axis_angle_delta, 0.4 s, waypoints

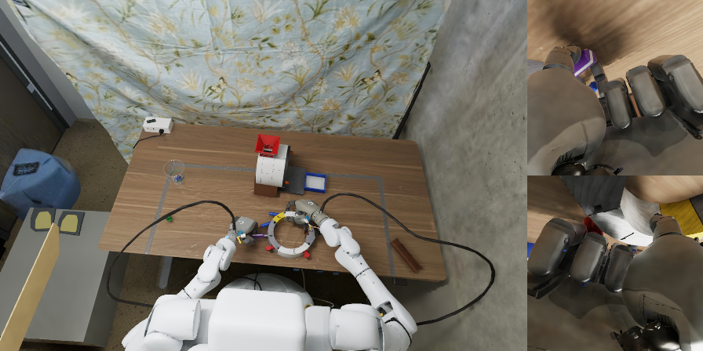R 517 -83 35, -1 50 -87, -100 -5 -2, 21, tips -34 -157 232, -32 -188 233, -9 -152 134, 12 -153 130, 32 -157 124. L 415 57 20, 5 -18 -98, 100 3 4, 15, tips -50 156 225, -51 181 226, -23 155 127, -2 156 126, 18 164 119. Camera -106 5 1329, 54 2 -84, 6 -100 1

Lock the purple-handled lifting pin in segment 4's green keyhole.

right position: -0.3 0.4 0.0; rotation: 0.61 0.34 0.72 0.8; gripper: 0.0; thumb: 0.0 0.1 0.0; index: 0.0 0.0 0.0; middle: 0.0 0.0 0.0
left position: -0.3 0.4 0.1; rotation: -0.43 0.09 -0.90 0.7; gripper: 0.0; thumb: 0.0 0.0 0.0; index: 0.0 0.0 0.0; middle: 0.0 0.0 0.0
